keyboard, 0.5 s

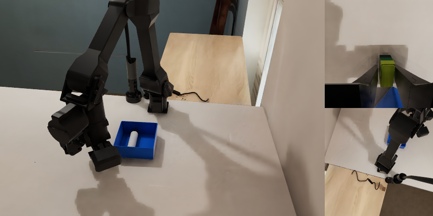R -156 560 566, 1 100 3, -44 -2 90, 21. Camera 581, 0 57 82, 100 0 0

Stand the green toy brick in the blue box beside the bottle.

> r13 x21
